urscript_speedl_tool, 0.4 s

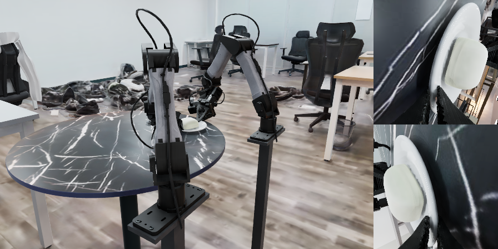R 53 394 1231, -48 55 -68, 33 83 45, 11. L -28 395 1109, 47 58 67, 30 -82 49, 9. Camera 413, 0 32 95, 100 1 0

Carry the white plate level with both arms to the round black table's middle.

speedl(in_tool([-0.002, 0.000, 0.000, 0.00, 0.01, 0.00]), a=5) # right
rq_move(255) # right
speedl(in_tool([0.001, -0.001, -0.001, 0.00, 0.00, 0.00]), a=5) # left
rq_move(255) # left
